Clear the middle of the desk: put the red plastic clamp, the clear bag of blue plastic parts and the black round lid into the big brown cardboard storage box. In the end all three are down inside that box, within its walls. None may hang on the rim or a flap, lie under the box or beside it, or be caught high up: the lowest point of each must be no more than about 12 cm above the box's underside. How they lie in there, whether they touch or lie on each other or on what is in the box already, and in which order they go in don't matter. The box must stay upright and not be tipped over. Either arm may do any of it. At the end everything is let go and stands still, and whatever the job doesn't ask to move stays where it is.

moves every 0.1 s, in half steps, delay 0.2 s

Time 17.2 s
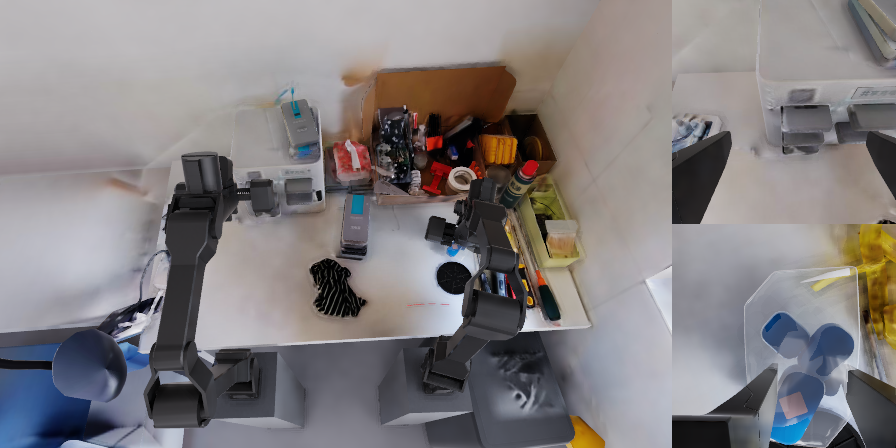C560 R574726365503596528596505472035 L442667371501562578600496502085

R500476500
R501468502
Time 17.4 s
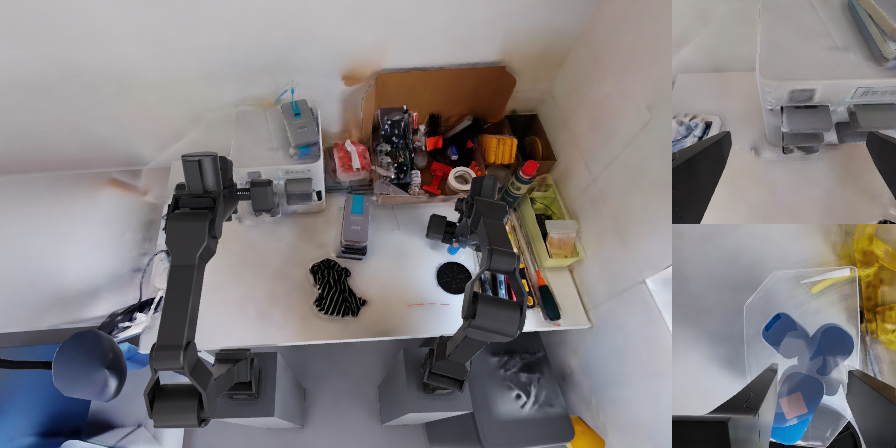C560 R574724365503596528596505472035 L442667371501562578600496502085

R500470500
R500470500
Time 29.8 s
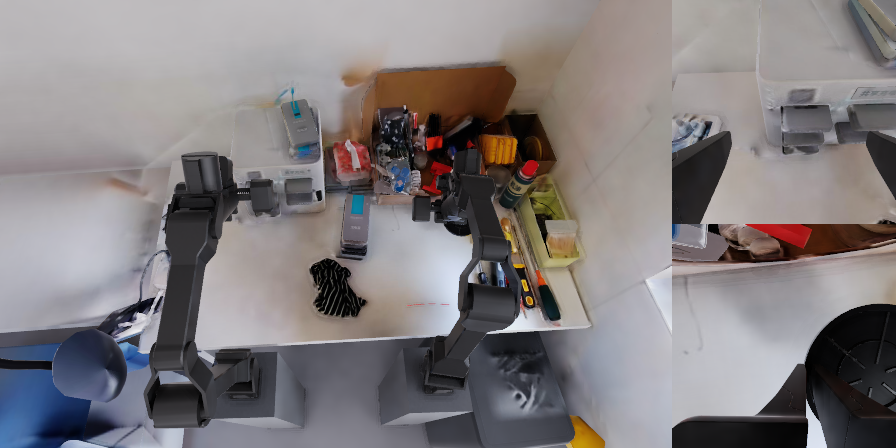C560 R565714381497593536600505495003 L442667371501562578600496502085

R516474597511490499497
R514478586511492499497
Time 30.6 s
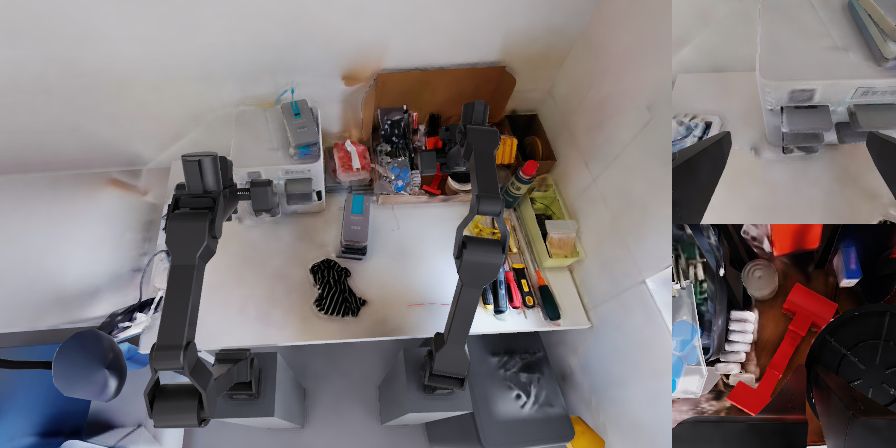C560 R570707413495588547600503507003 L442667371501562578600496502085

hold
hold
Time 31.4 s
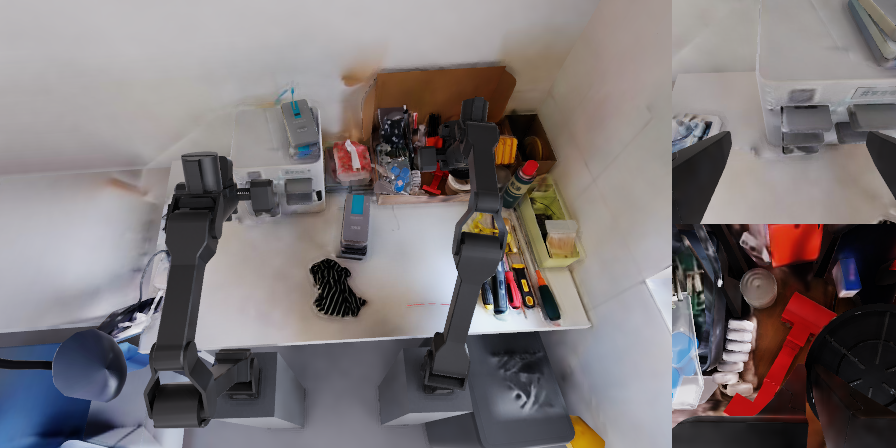C560 R570707415494589546600503507003 L442667371501562578600496502085

R499512498492500502497
R499514498491500500497
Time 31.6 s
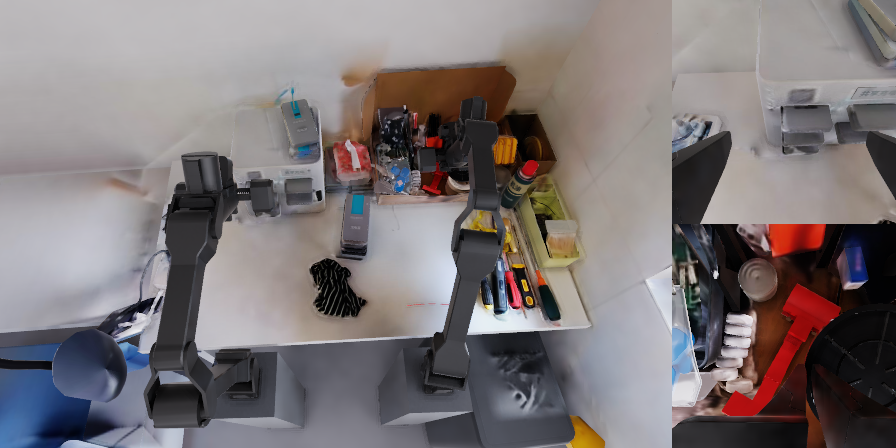C560 R570709415494591542600503507003 L442667371501562578600496502085

R500514500491500500497
R498512501491500500497
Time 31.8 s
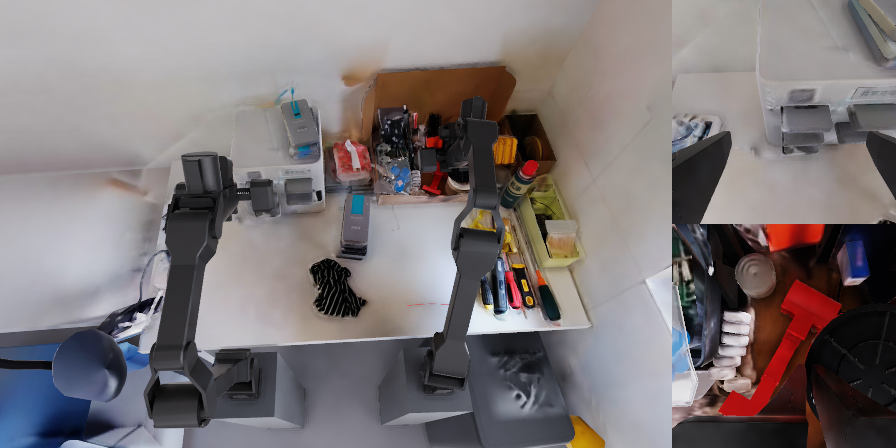C560 R570710415494592540600504507003 L442667371501562578600496502085

R500510500492500502497
R499508498494500501497
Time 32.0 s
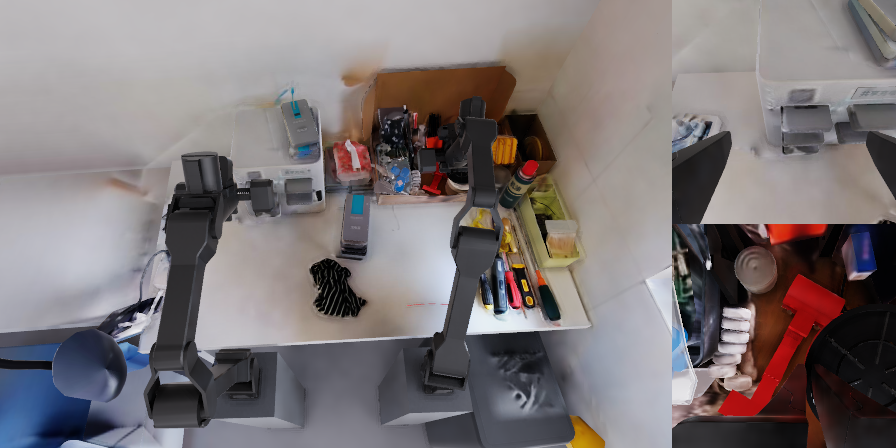C560 R570712415493593537600505507003 L442667371501562578600496502085

R500506500498500501514
R498502501500500500512
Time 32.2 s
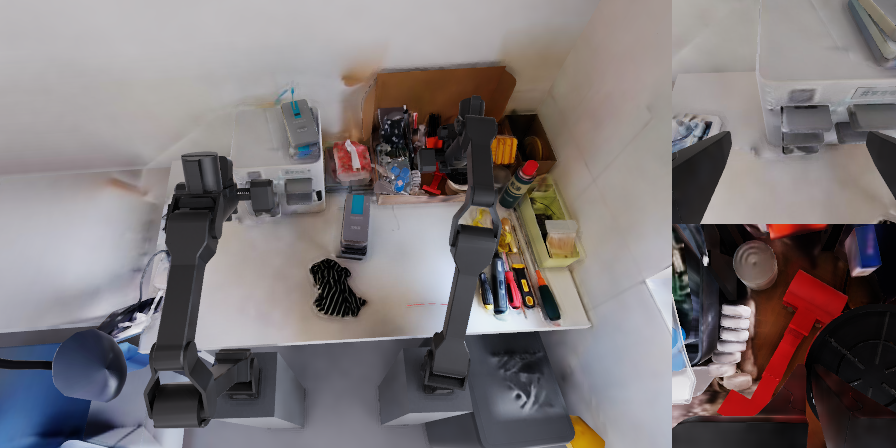C560 R570712415493594534600505507003 L442667371501562578600496502085

R500500500500500500511
hold
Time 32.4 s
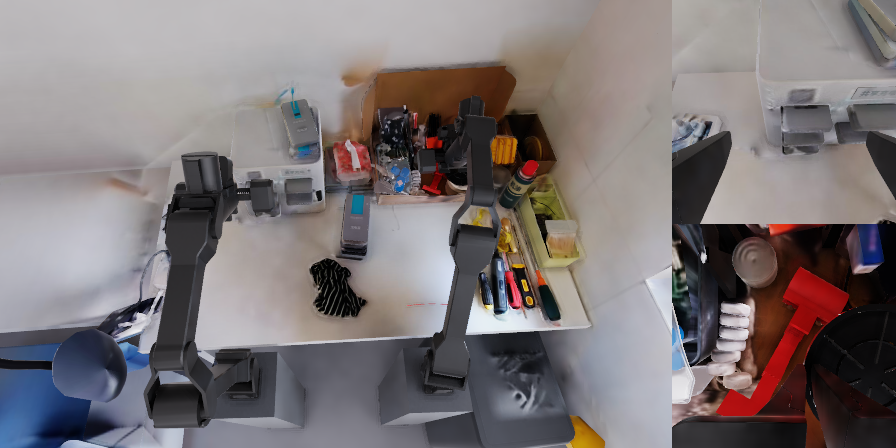C560 R570713415493594534600505507011 L442667371501562578600496502085

hold
hold
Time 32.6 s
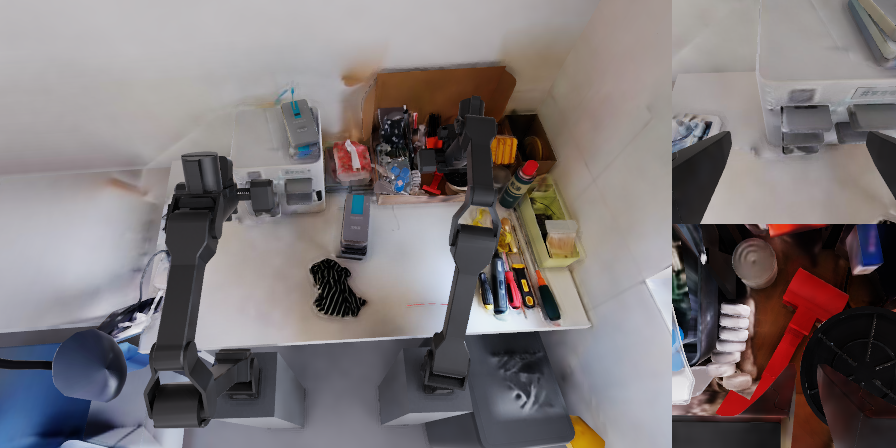C560 R570713415493594534600505507014 L442667371501562578600496502085

hold
R498490497504500500531
R500476496512500498531
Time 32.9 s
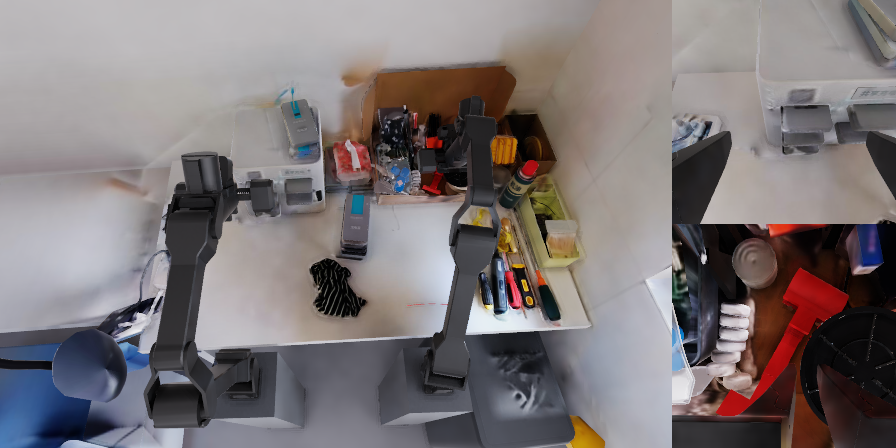C560 R570713415493594534600505507014 L442667371501562578600496502085

R501476495512500498518
R501486497506500499500
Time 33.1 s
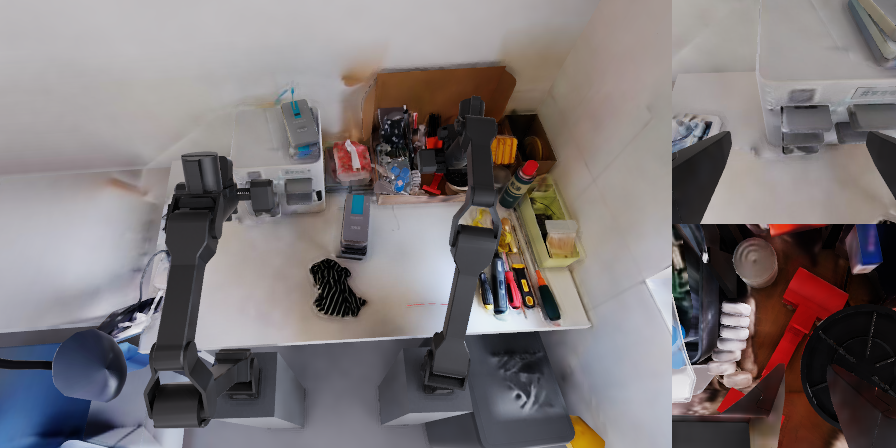C560 R570712414493593535600505507037 L442667371501562578600496502085

hold
hold
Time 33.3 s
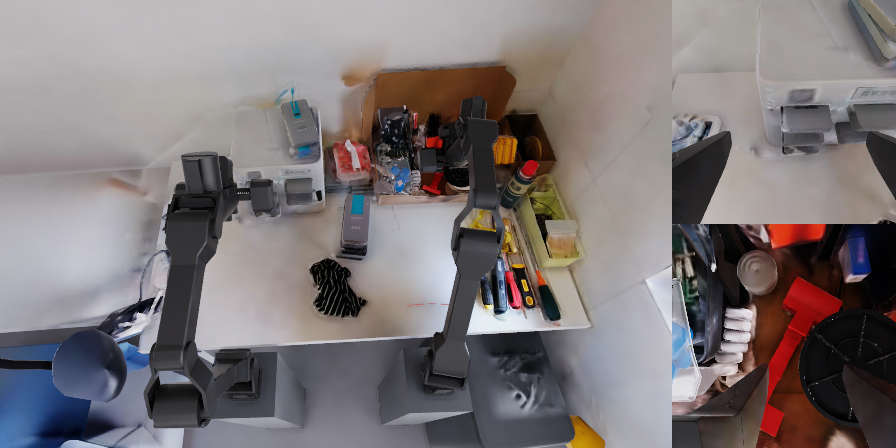C560 R570709414494592540600504507045 L442667371501562578600496502085

hold
hold
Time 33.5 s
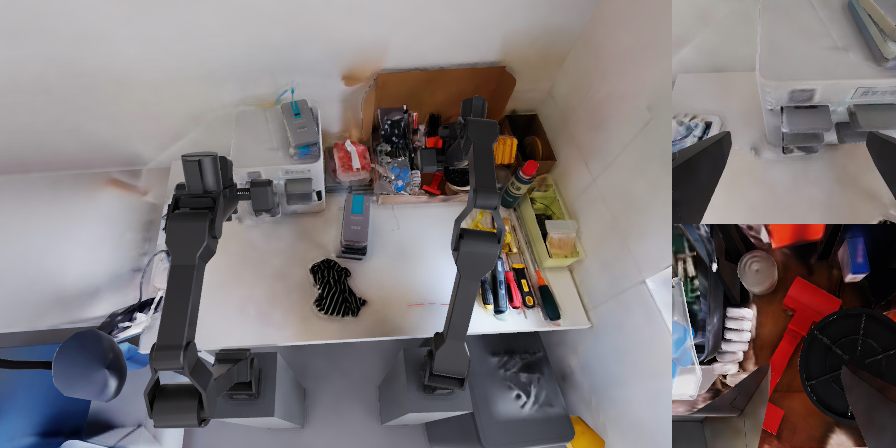C560 R570709414494592540600504507044 L442667371501562578600496502085

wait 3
R501492495503498501500
R502472476505498501500
R504452450508498502500
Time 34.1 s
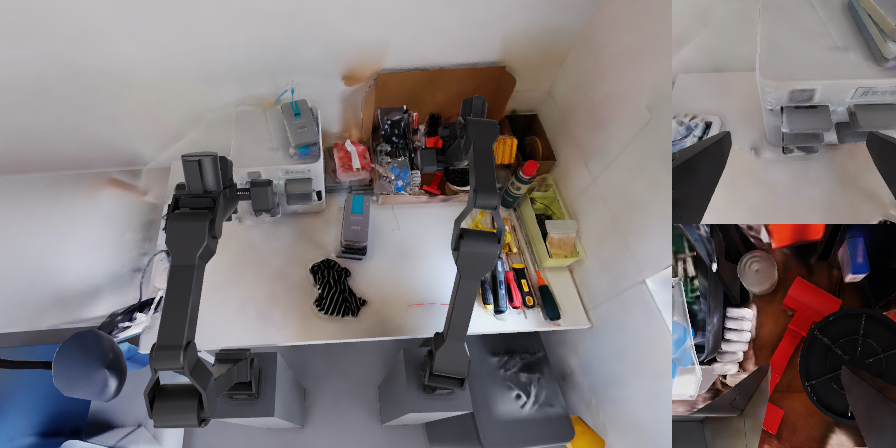C560 R570709414494592540600504507044 L442667371501562578600496502085

R502440430513496502500
R498446423513496502500
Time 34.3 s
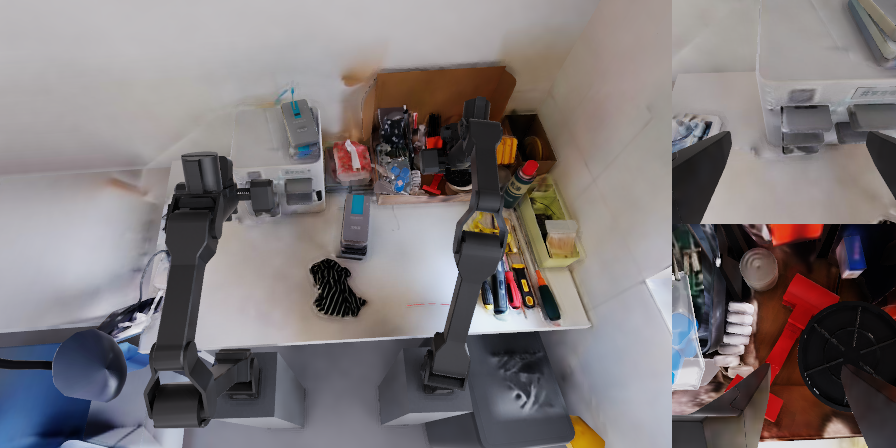C560 R570706411493591541600504508044 L442667371501562578600496502085

R497460430511496503500
R497476454505496501500
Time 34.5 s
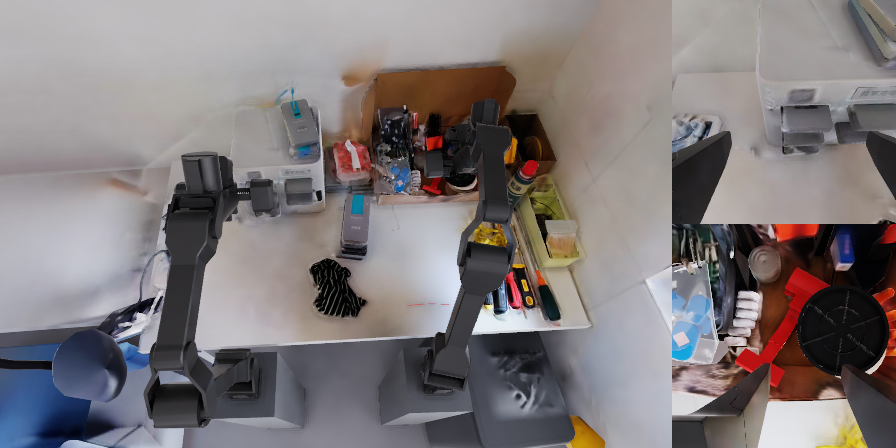C560 R570699404492589546599505509044 L442667371501562578600496502085

R500492479
R500500496
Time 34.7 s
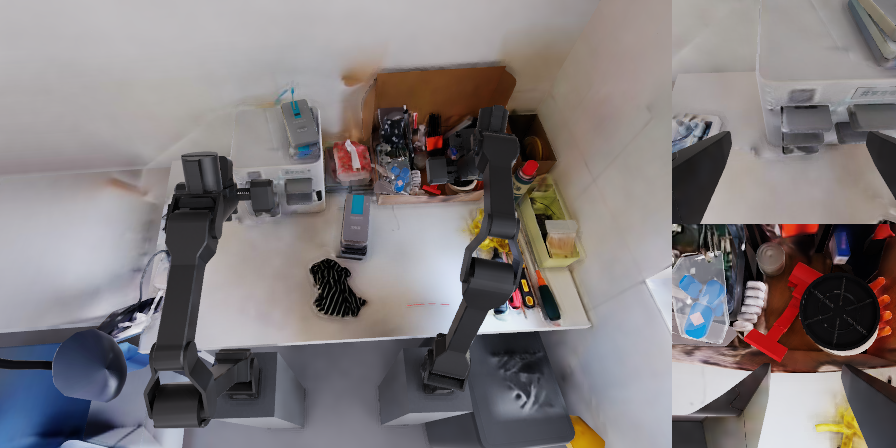C560 R570695397490587549599505510044 L442667371501562578600496502085

hold
hold
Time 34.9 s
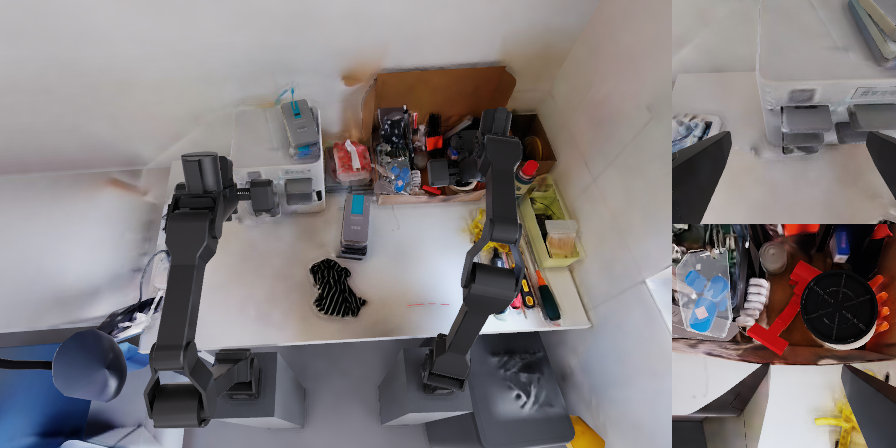C560 R570694396490587549599505511044 L442667371501562578600496502085

hold
hold
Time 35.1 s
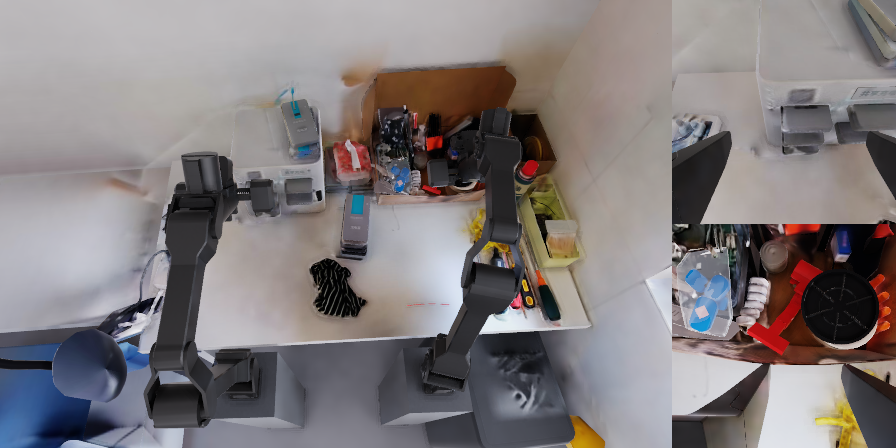C560 R570695396490587549599505512044 L442667371501562578600496502085

hold
hold
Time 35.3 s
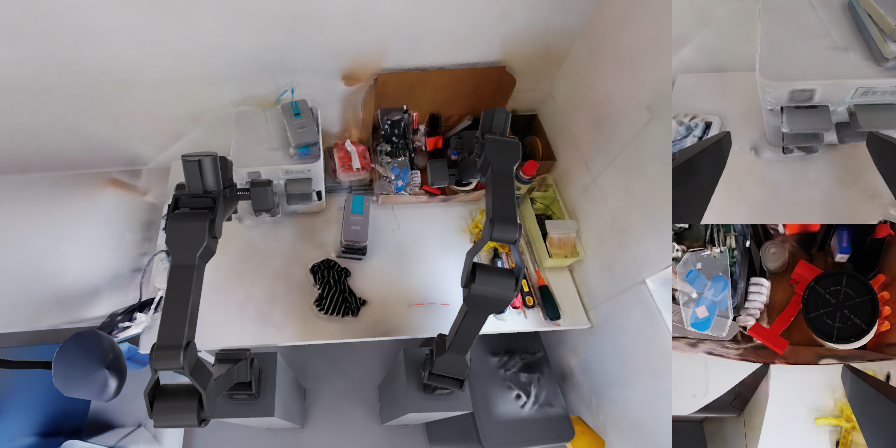C560 R570695396490587549599505512044 L442667371501562578600496502085

hold
hold
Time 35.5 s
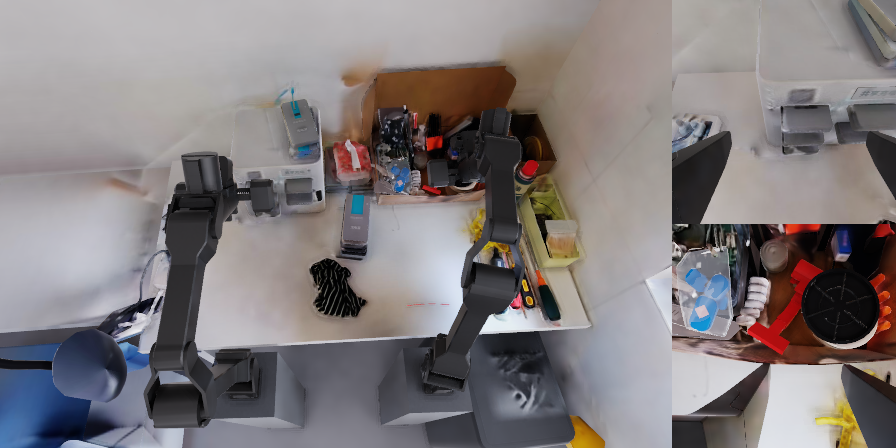C560 R570695396490587549599505512044 L442667371501562578600496502085

hold
hold
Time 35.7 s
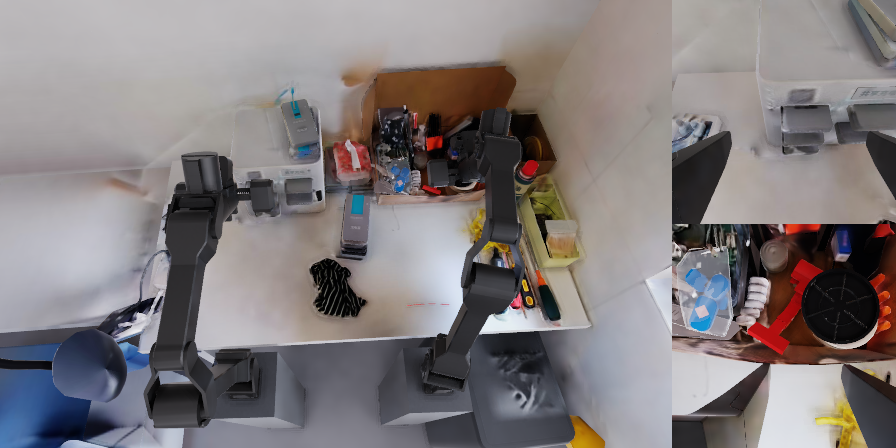C560 R570695396490587549599505512044 L442667371501562578600496502085

hold
hold
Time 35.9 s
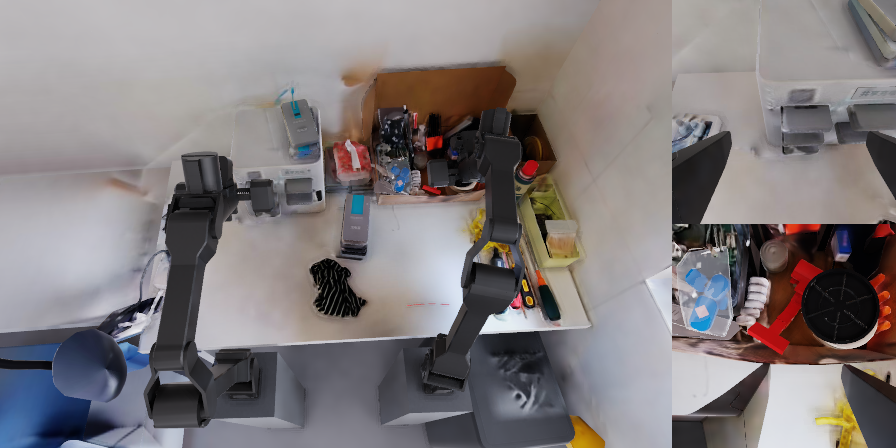C560 R570695396490587549599505512044 L442667371501562578600496502085

hold
hold
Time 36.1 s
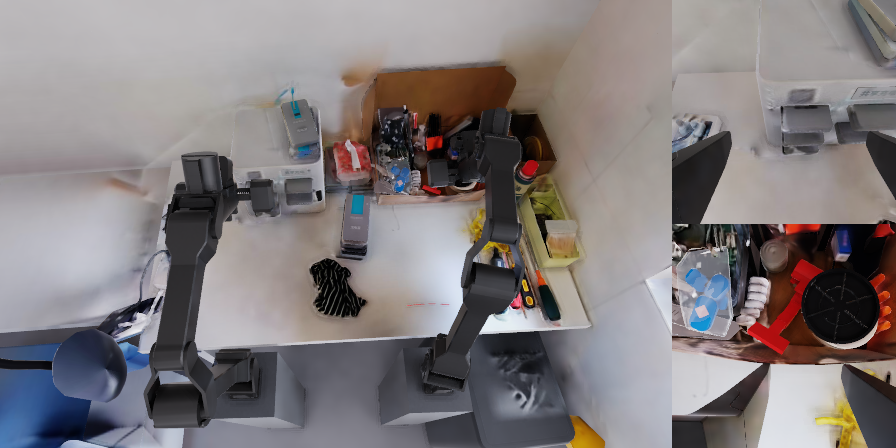C560 R570695396490587549599505512044 L442667371501562578600496502085

done
